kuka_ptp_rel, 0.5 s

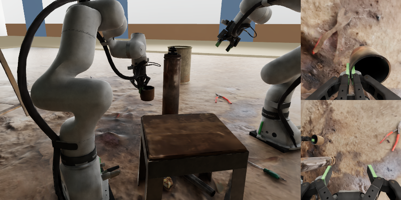R joints 11 -48 -14 -150 13 126 -5, 404 -440 408, 39 36 -85, 9 -93 -35, 91. L joints -31 28 -10 -99 5 130 -43, 529 43 160, 4 -5 -100, 5 -100 5, 8. Camera -739 523 555, 87 -37 -32, -39 -92 0

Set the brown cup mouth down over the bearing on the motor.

R: PTP_REL {A1 9.55, A2 9.00, A3 -6.60, A4 6.58, A5 12.29, A6 -0.44, A7 -3.76}
L: PTP_REL {A1 7.33, A2 -3.21, A3 -4.84, A4 -2.58, A5 -15.19, A6 2.98, A7 9.58}
L: GRIP(0.5)
